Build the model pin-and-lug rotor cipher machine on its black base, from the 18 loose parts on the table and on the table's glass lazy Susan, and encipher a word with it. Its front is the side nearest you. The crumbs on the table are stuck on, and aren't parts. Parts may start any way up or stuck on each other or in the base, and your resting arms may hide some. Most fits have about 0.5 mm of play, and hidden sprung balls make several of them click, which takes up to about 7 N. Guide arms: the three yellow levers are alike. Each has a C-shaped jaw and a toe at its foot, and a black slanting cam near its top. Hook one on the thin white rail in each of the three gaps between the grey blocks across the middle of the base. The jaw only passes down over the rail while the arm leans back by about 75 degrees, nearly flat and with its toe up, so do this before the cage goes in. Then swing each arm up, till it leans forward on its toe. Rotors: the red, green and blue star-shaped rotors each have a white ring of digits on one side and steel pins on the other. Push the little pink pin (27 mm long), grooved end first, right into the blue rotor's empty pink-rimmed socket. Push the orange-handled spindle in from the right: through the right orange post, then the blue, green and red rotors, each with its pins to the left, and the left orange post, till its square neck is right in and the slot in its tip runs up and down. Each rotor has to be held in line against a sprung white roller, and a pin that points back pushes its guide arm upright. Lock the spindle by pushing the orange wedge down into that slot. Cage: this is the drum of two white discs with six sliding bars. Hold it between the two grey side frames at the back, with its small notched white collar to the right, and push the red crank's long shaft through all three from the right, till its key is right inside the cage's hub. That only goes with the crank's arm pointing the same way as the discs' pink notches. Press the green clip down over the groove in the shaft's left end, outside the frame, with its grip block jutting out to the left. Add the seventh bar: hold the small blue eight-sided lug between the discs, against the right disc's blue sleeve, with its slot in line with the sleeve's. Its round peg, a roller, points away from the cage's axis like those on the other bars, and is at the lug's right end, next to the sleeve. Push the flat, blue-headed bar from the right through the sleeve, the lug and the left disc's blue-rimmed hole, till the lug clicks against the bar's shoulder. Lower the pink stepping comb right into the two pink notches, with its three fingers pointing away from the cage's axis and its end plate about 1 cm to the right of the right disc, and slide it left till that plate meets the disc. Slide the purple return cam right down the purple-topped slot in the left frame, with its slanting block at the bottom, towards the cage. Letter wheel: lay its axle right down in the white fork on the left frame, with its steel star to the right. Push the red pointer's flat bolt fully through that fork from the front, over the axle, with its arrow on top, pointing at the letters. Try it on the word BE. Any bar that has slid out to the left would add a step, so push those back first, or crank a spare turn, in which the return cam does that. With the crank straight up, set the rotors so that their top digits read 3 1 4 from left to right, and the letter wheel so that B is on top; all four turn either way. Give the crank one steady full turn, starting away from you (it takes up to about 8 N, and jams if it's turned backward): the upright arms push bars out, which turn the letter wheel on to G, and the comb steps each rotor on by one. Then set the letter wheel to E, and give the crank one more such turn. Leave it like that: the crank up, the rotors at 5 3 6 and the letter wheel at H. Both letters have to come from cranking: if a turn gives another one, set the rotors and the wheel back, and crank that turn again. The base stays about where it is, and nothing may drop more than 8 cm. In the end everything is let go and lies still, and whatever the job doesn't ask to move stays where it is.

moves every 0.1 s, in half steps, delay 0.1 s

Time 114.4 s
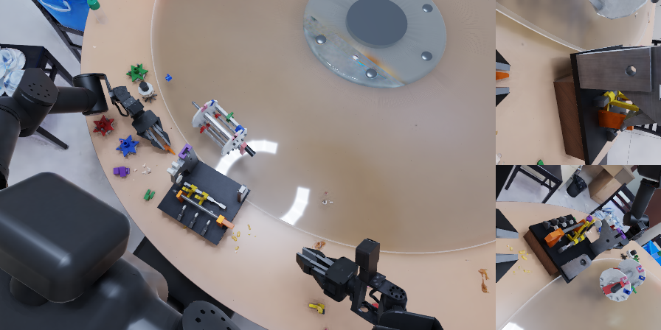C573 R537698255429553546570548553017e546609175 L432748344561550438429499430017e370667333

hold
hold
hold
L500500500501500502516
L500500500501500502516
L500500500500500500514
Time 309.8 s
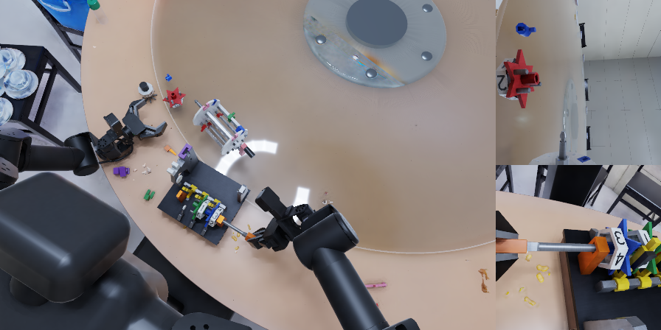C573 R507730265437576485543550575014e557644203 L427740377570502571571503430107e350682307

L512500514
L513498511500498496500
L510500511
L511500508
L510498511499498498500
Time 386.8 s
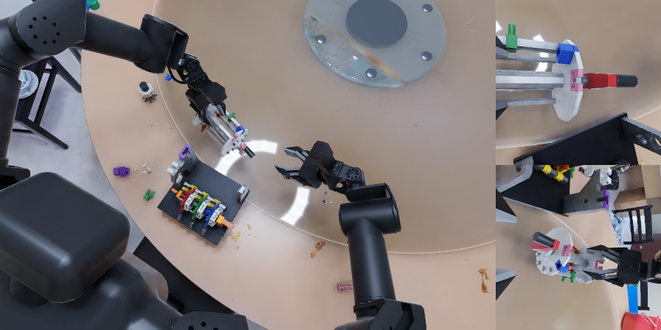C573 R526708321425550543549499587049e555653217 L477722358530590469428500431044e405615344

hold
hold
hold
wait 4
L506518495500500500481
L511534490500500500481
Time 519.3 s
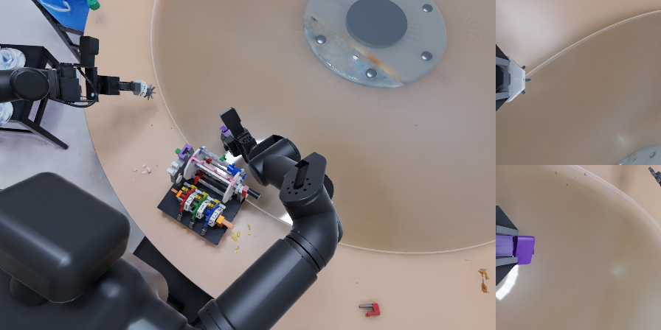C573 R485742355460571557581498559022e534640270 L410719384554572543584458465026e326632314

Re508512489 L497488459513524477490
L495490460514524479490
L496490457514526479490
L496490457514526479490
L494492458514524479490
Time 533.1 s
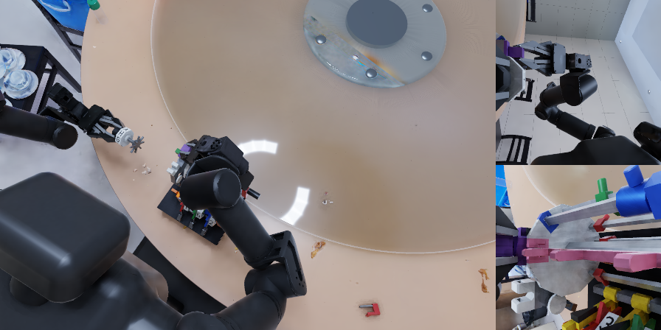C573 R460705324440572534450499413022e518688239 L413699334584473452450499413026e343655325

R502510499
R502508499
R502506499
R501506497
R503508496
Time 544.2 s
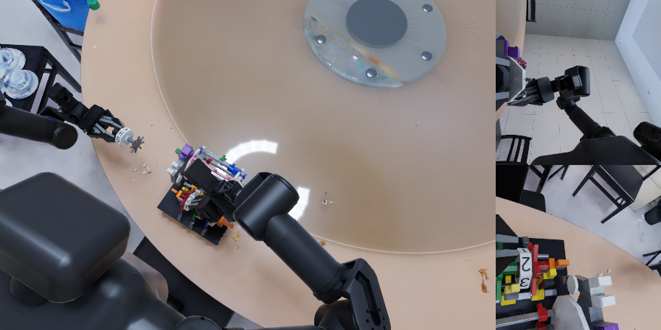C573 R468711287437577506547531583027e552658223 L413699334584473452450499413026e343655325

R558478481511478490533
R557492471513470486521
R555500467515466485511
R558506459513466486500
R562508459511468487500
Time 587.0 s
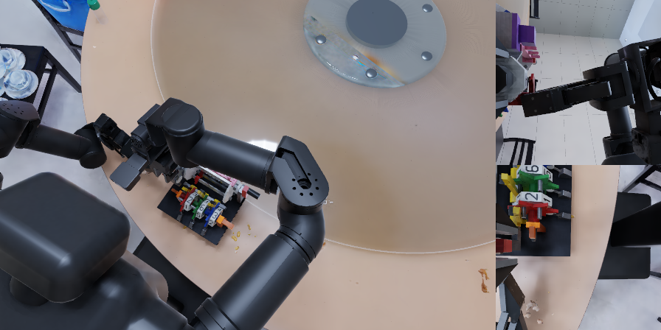C573 R447702306490597478414503550026e529637274 L442711318584474452450499413042e353672321

R502456512
R515466508509510513513
R528476501515520524513
R544488493516526527510
R545492488516526527500
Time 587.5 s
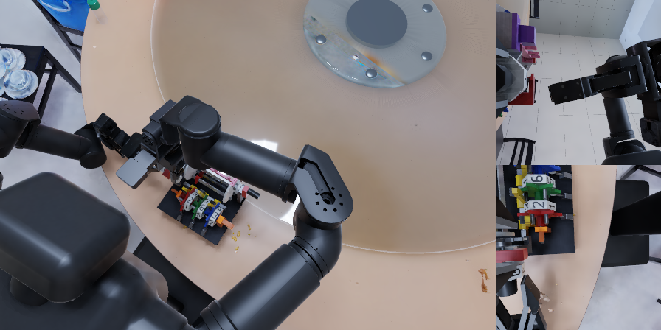C573 R454696306473596490422485561039e540636263 L442711318584474452450499413042e353672321

R553496484515526528500e577506397
R556498482515526528500e570504387
R563502479516526526500
R564506476516524526500
R542502485509516518500
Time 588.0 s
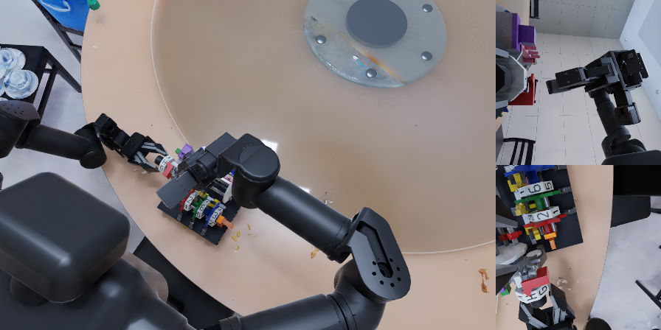C573 R469697301452587509443461572039e555638237 L442711318584474452450499413042e353672321

R543504487508516516500
R551504485514518522500
R549508486510516515500
R548510484510518515500
R554508483514520522500
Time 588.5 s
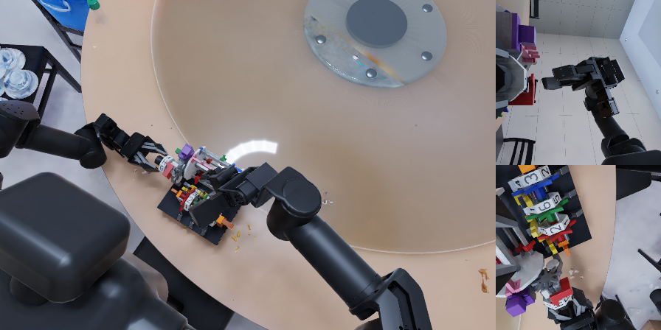C573 R480698297441577525460446574039e558637214 L442711318584474452450499413042e353672321

R551512485508518516500
R552512487508518516500
R559510483514520522500
R553514486508518516500
R551516485508518516500
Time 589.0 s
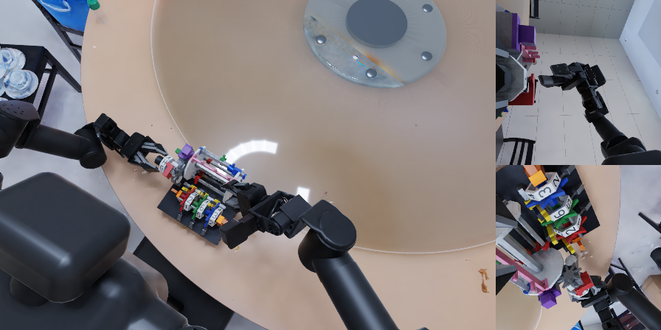C573 R492701293436566539479436574039e558635199 L442711318584474452450499413042e353672321

R555514485515522524500
R547518487507518514500
R539516489507516514500
R539506493512518519500
R542516490507516514500
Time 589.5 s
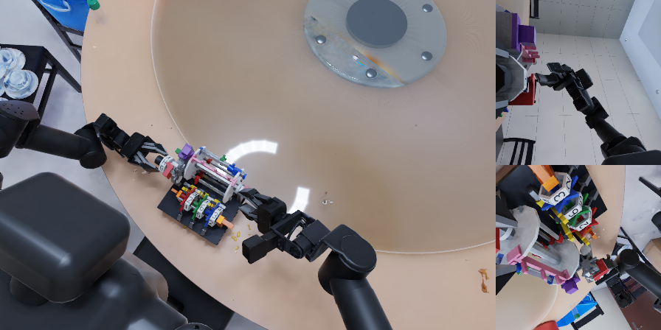C573 R503703290433550555502427569039e556634192 L442711318584474452450499413042e353672321

R532510492507514514500
R529508496508516516500
R527512495507516514500
R519510497506510511500
R515506499505508509500
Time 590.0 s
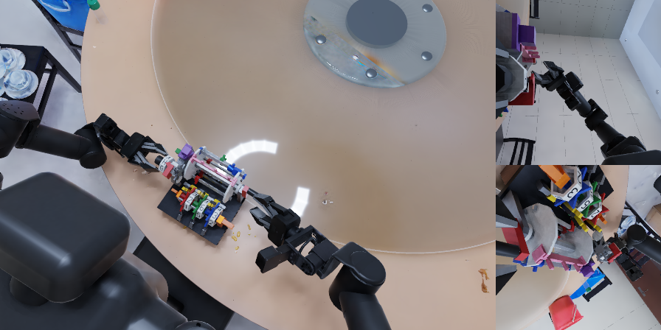C573 R509706288435538565519425563039e555635190 L442711318584474452450499413042e353672321

R513504503506508508500
R510506502506508508500
R511504503506508508500
R511504503505508509500
R511504503505508509500
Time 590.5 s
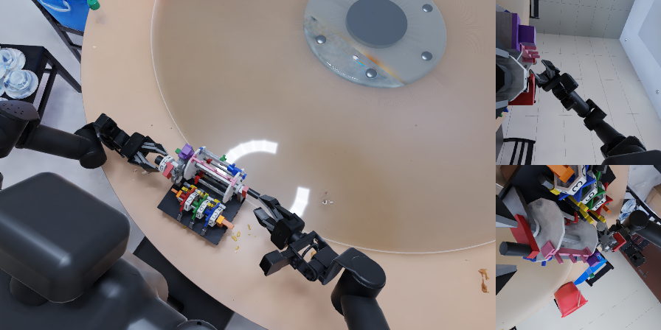C573 R512707289437530571528423558039e555637191 L442711318584474452450499413042e353672321

R505504502503506505500
R503502501
hold
R502496504
R502496504
R502496504
R502498504
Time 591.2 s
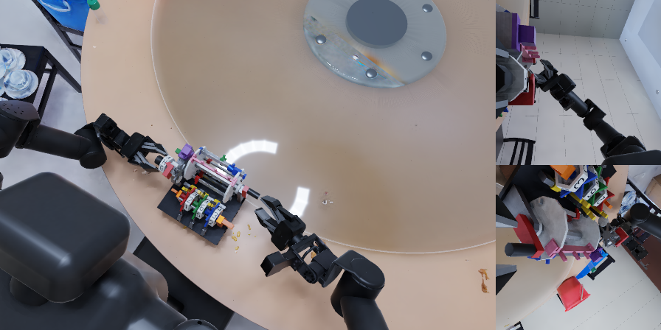C573 R513707289438528573531424557039e555638191 L442711318584474452450499413042e353672321

hold
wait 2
R491502514503500501500
R482506523
R479506524
R483504520
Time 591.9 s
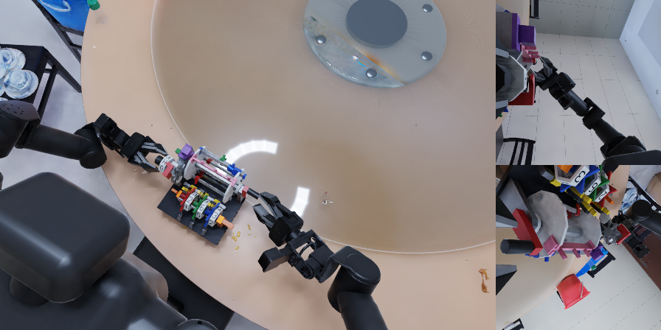C573 R511708293438527574532423555039e555639193 L442711318584474452450499413042e353672321

R489502510
R490502507
R491502509
R488502508
R490502507
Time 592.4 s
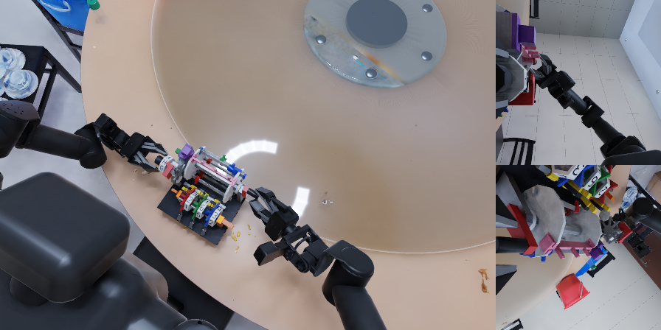C573 R508709295438527574532423555039e556641196 L442711318584474452450499413042e353672321

R494502505
R494502505
R492504506
R494502505
R495500503501500502461
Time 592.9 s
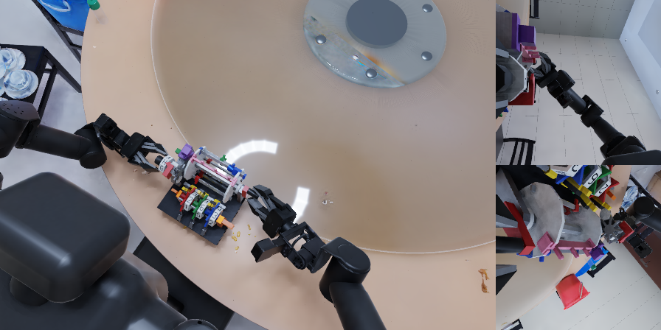C573 R507709297438527574532423555039e556641197 L442711318584474452450499413042e353672321

R498500501500500500461
R499500498500500500472
R499500498500500500483
R499500498500500500483
R500500500500500500483
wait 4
R502500504
R505500504
R507502510
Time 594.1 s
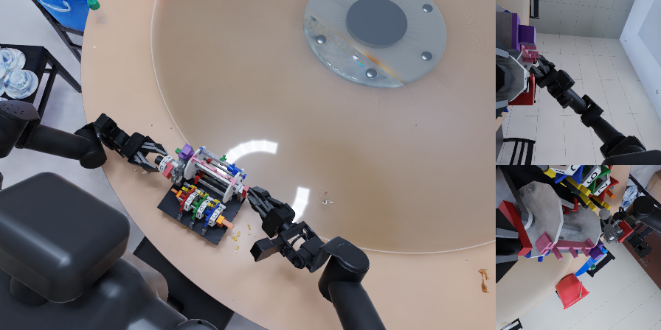C573 R507709297438527574532423555018e556642198 L442711318584474452450499413042e353672321

R509502513
R511504517
R512506519
R513510520
R513512520
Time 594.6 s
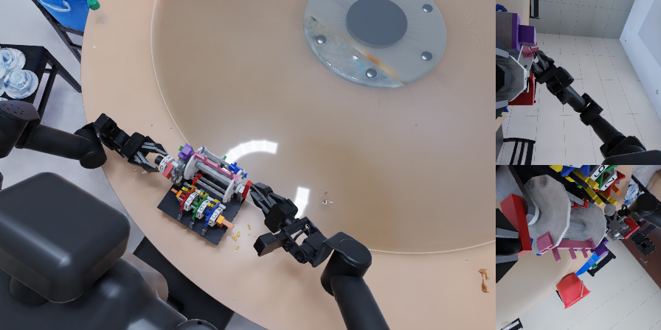C573 R509711301438526574532423555018e556644201 L442711318584474452450499413042e353672321

R513514520
R512514519
R511518517
R508518516
R507520514
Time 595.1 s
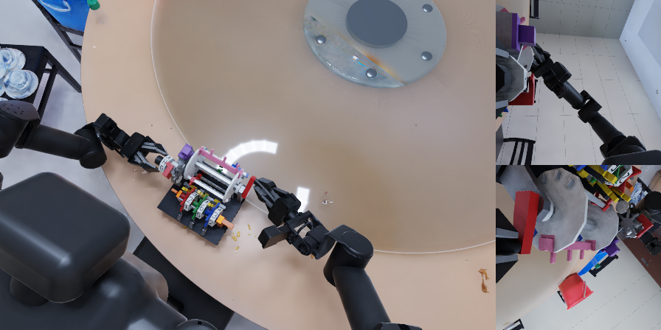C573 R512714305438527574532423555018e556647205 L442711318584474452450499413042e353672321

R506522512
R506522511
R505522509
R503524505
R503524505
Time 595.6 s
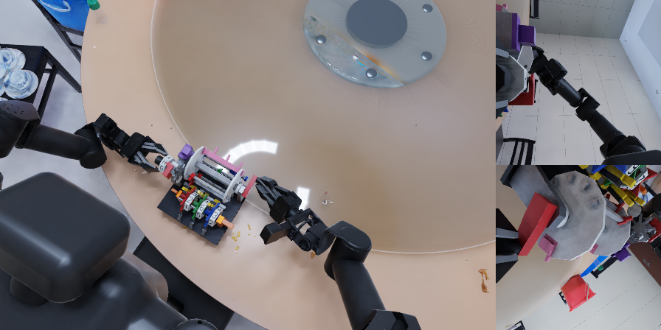C573 R513720307438527574532423555018e555650210 L442711318584474452450499413042e353672321

R501524502
R500526500
R499526498
R498524496
R497520495
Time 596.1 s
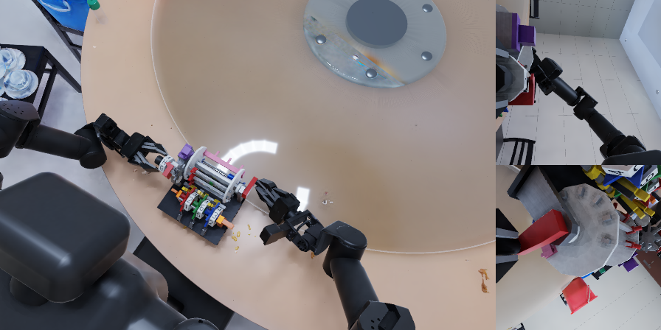C573 R512726307438527574532423555018e554654212 L442711318584474452450499413042e353672321

R496520493
R496518493
R495518491
R494516489
R494516488
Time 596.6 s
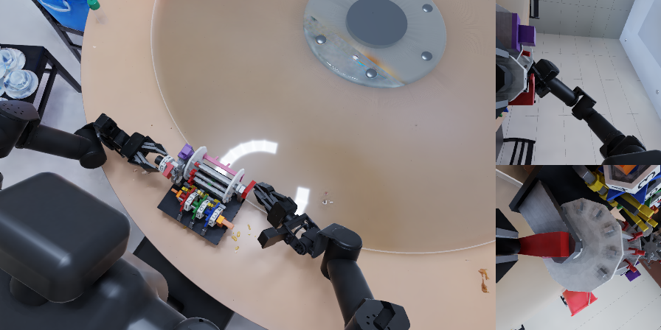C573 R511730305438526574532423555018e553656213 L442711318584474452450499413042e353672321

R494516488
R493514486
R490514485
R490512485
R491510482
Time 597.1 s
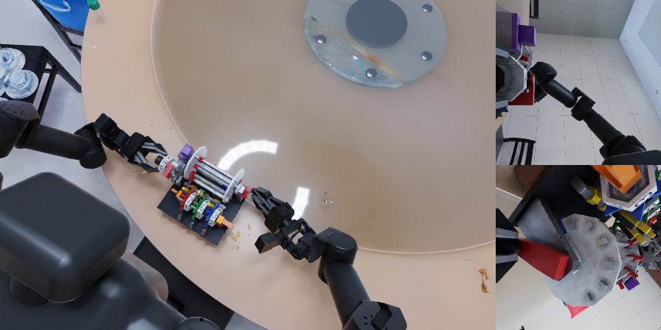C573 R509733302438526574532423555018e553657212 L442711318584474452450499413042e353672321

R491508482
R490506480
R490506480
R488504481
R489502483
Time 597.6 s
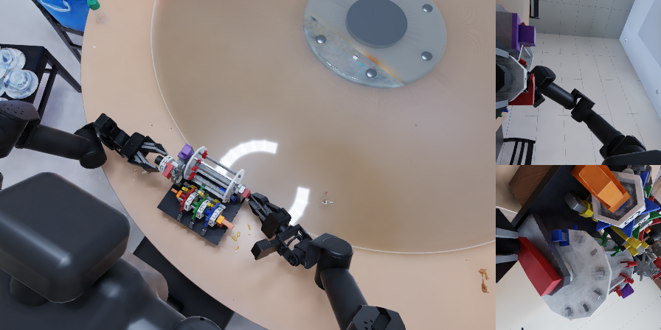C573 R507734297438527574532423555018e553656209 L442711318584474452450499413042e353672321

R489500483e504490495
R492498484
R494498488
R496498493
R497498495
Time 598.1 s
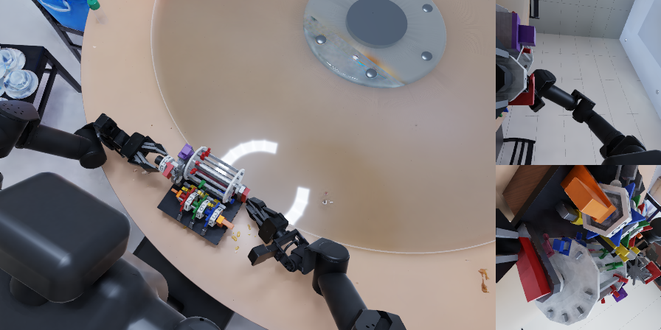C573 R505734294438527574532423555018e554655208 L442711318584474452450499413042e353672321

R496496493
R494496489
R495496491
R498498496
hold
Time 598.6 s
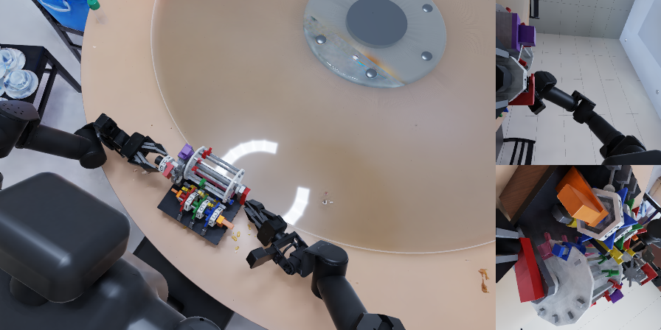C573 R504734293438527574532423555018e554654207 L442711318584474452450499413042e353672321

hold
hold
R496494493
R491490487
R488486481
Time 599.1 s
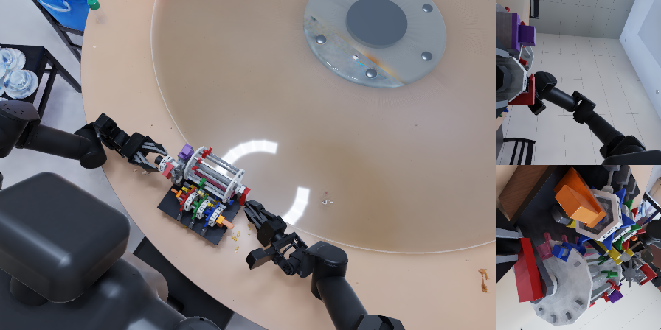C573 R504733291438527574532423555018e554653205 L442711318584474452450499413042e353672321

R488484481
R490480485
R491478487
R492476488
R494476489
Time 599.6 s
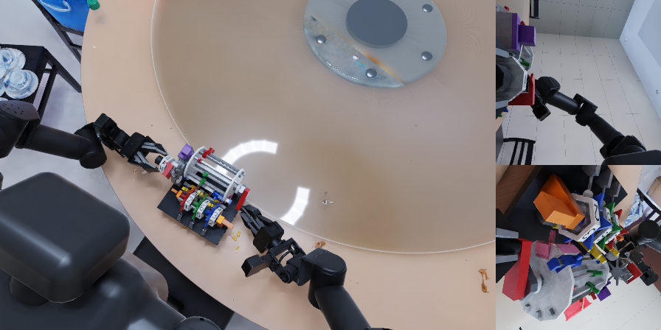C573 R501728287438527574532423555018e554649200 L442711318584474452450499413042e353672321

R496474493
R495474496
R497472499
R498472501
R502470504
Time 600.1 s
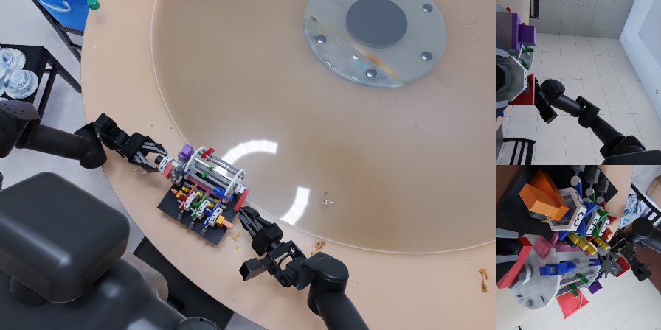C573 R501722286438527574532423555018e555645196 L442711318584474452450499413042e353672321

R503470505
R505470509
R506472511
R507474514
R508474516
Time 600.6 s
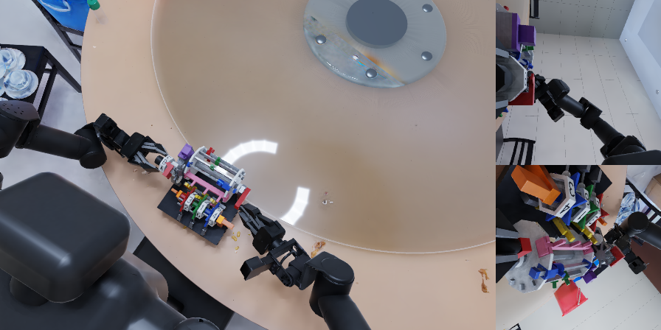C573 R501716287438527574532423555018e555642194 L442711318584474452450499413042e353672321

R510476520
R511478521
R512480523
R515482524
R514488522
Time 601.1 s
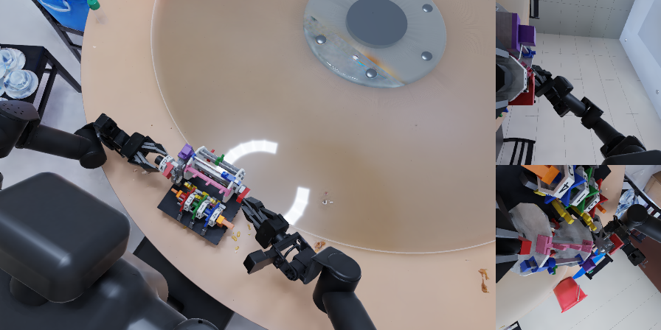C573 R504711292438527574532423555018e555641194 L442711318584474452450499413042e353672321

R513492520
R510494515
R509496513
R506498512
R507498514
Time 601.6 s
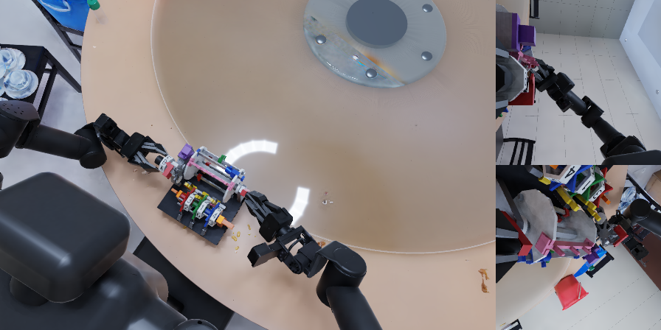C573 R506710295438527574532423555018e556641196 L442711318584474452450499413042e353672321

R506500511
R505500509
R505500509
R504500507
hold
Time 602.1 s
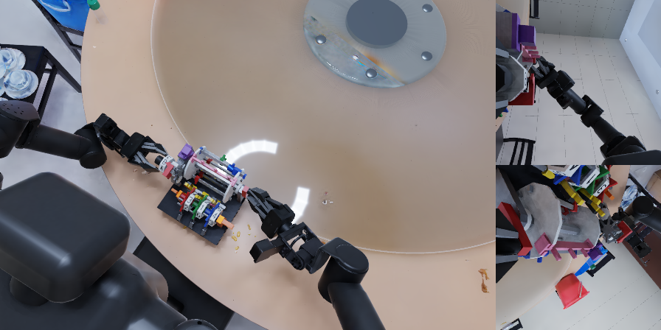C573 R507709297438527574532423555018e556641197 L442711318584474452450499413042e353672321

hold
hold
hold
hold
R502500504
R503500505
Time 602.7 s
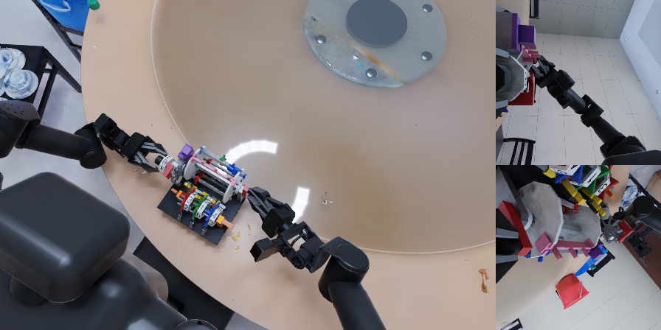C573 R507709297438527574532423555018e556642198 L442711318584474452450499413042e353672321

R505502509
R508502512
R510504515
R511506517
R512508519
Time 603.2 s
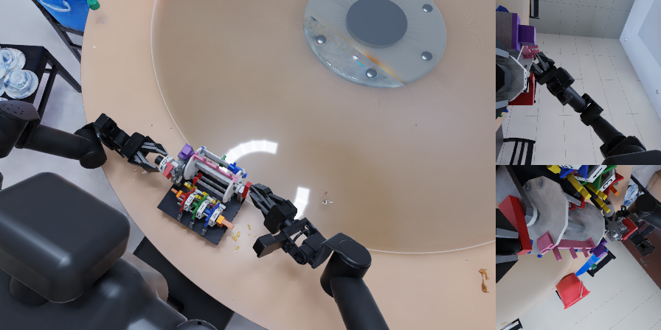C573 R509710301438527574532423555018e556643200 L442711318584474452450499413042e353672321

R512510519
R510514520
R509514518
R508516516
R509518513
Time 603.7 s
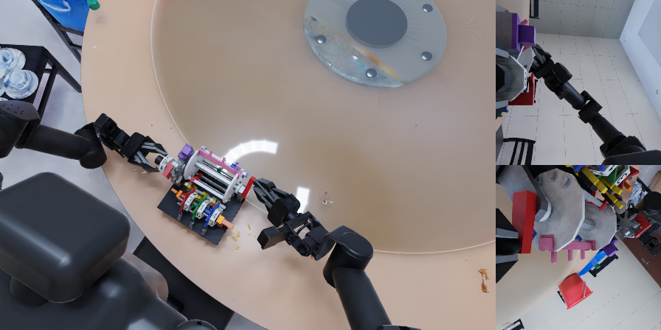C573 R511714305438527574532423555018e556646205 L442711318584474452450499413042e353672321

R509520513
R508522512
R505522509
R504522507
R503524505
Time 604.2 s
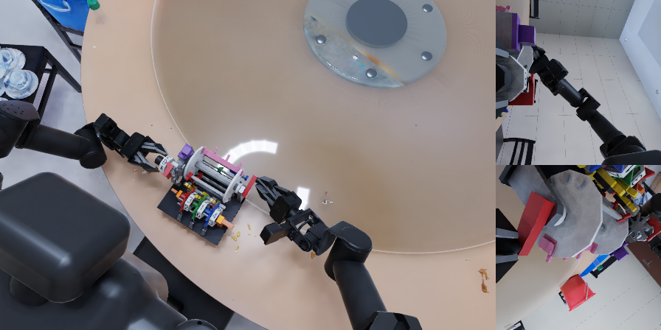C573 R513720307438527574532423555018e556650210 L442711318584474452450499413042e353672321

R502524504
R501524502
R500526500
R499526498
R498526496
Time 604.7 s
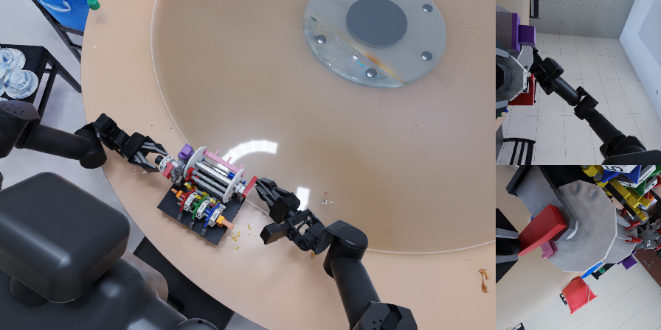C573 R513725307438527573532423555018e555653212 L442711318584474452450499413042e353672321

R497522495
R496520493
R495518491
R494520489
R494520489
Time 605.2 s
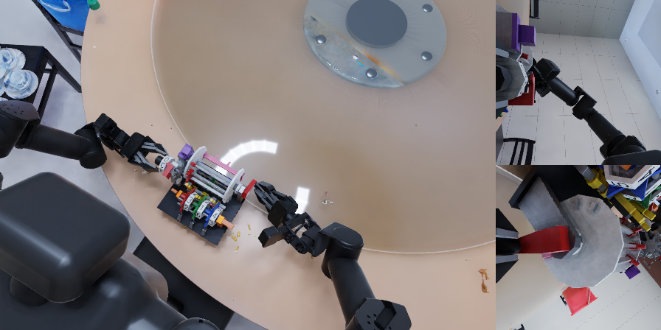C573 R512729305438526574532423555018e554655213 L442711318584474452450499413042e353672321

R494518488
R493516486
R492516484
R491514482
R490514480
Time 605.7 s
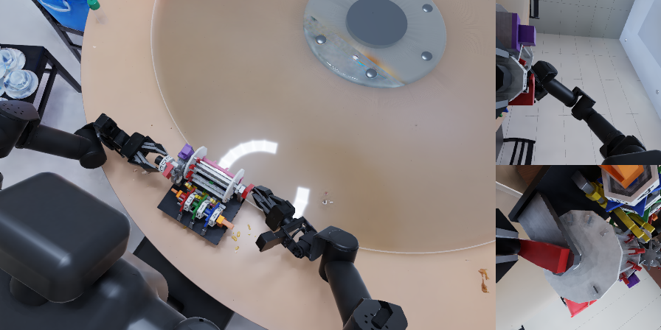C573 R510732303438526574532422554018e553656213 L442711318584474452450499413042e353672321

R489514479
R488512477
R489508479
R489506479
R489504479
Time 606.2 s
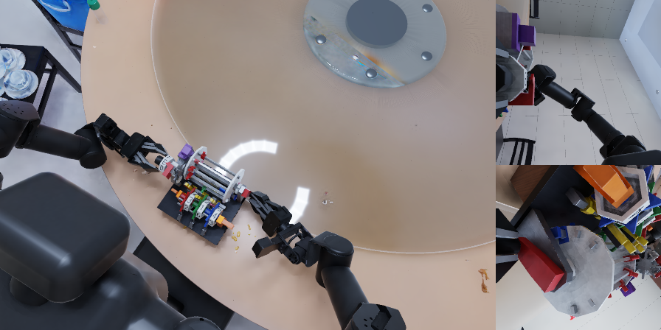C573 R508734298438527574532423555018e553656210 L442711318584474452450499413042e353672321

R489502479
R487500480
R489498483
R491498487
R495498491
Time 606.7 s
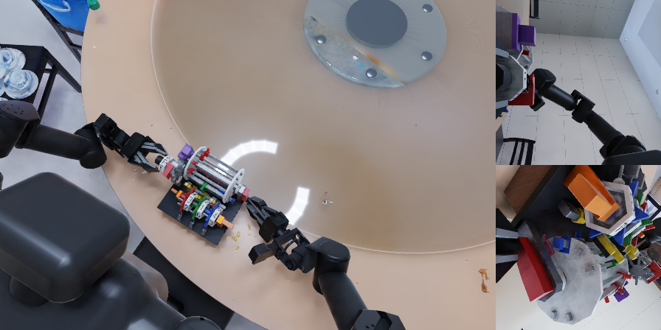C573 R506734295438527574532423555018e553655208 L442711318584474452450499413042e353672321

R495498491
R494496489
R494496488
R494496489
R497498495
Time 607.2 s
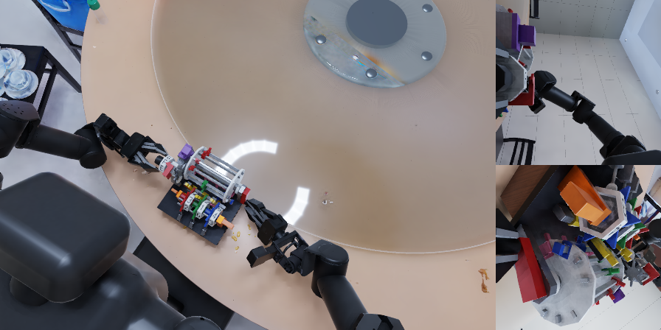C573 R505734293438527574532423555018e553655206 L442711318584474452450499413042e353672321

hold
hold
hold
R495494491
R490490485
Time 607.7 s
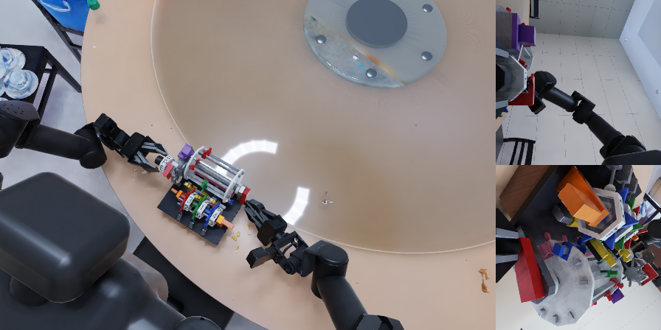C573 R504733292438527574532423555018e554654205 L442711318584474452450499413042e353672321

R488484481
R488482481
R490480485
R491478487
R494476488
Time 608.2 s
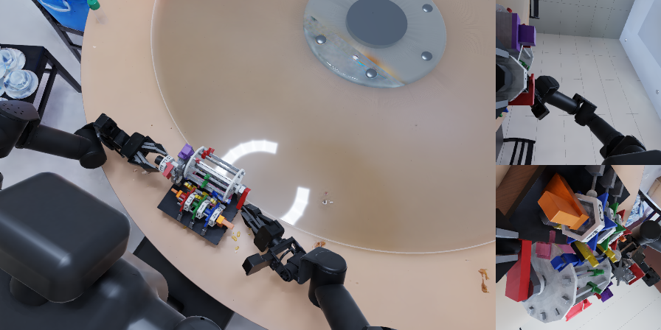C573 R502729288438527574532423555017e554650201 L442711318584474452450499413042e353672321

R494476489
R496474493
R497474495
R499472498
R500472500
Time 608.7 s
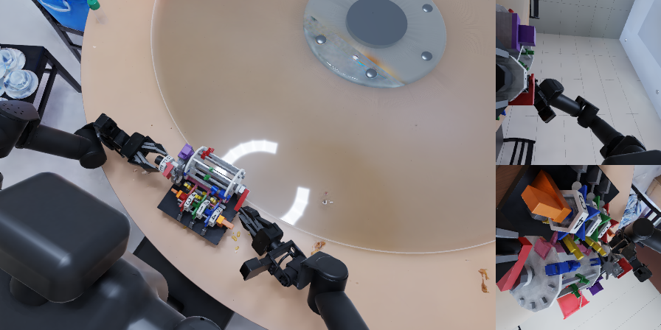C573 R501724286438527574532423555017e555646197 L442711318584474452450499413042e353672321

R502470504
R503470505
R505472509
R506472511
R507472514
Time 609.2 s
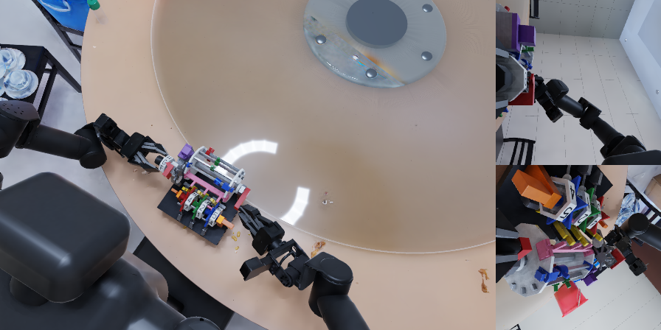C573 R501717287438527573532423555017e555643194 L442711318584474452450499413042e353672321

R508474516
R510476520
R513478520
R514480522
R515482524
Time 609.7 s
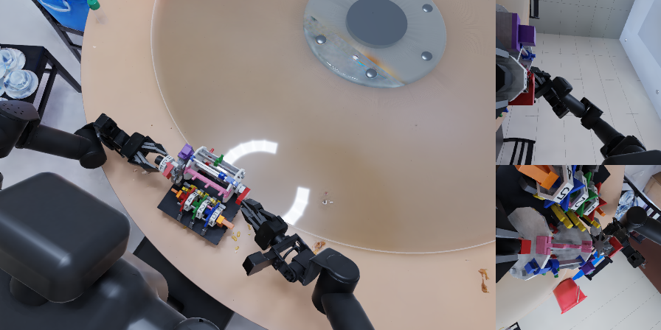C573 R503712291438527574532423555017e555641194 L442711318584474452450499413042e353672321

R514488522
R513492520
R510494515
R509498513
R508498512
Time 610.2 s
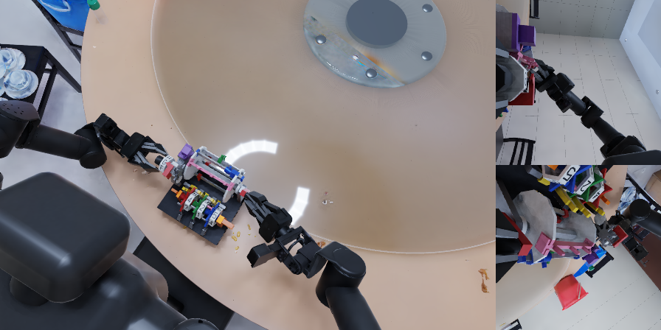C573 R505710294438526574532423555017e556641195 L442711318584474452450499413042e353672321

R508498512
R506500508
R505500509
R505500509
R504500507
